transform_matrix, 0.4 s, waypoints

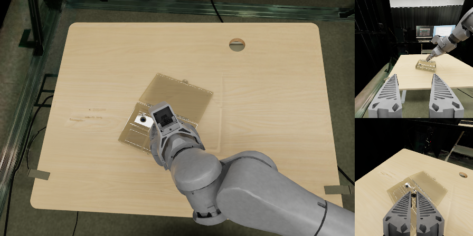R 635 124 93, 55 32 -77, 51 -86 1, 15. L 337 256 182, 93 -2 -36, -2 -100 -1, 119. Camera 392 23 783, 35 9 -93, 6 -100 -7
right matrix: 0.660 0.511 0.551 0.635 0.397 -0.860 0.321 0.124 0.637 0.007 -0.770 0.093; gripper: 0.015
left matrix: 0.360 -0.020 0.933 0.337 -0.013 -1.000 -0.016 0.256 0.933 -0.007 -0.360 0.182; gripper: 0.119

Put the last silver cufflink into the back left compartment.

right matrix: 0.658 0.515 0.550 0.640 0.397 -0.857 0.329 0.160 0.640 0.002 -0.768 0.088; gripper: 0.010
